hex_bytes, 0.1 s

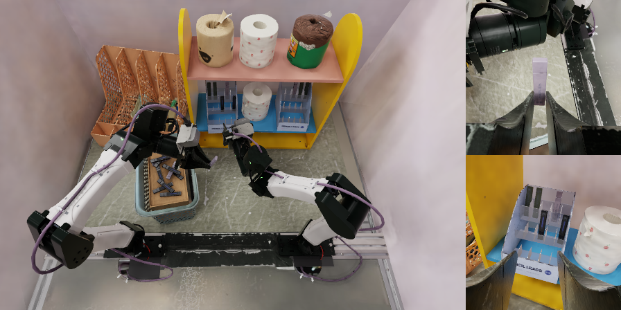R 17 686 531, -33 -19 93, 95 -10 31, 46. L -53 650 357, 95 30 -12, -12 -1 -99, 12. Camera 951, 3 86 51, 100 -3 0

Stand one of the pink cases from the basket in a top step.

84C7C075C8BB8458527CF7F57EE80E8008027F3FFF
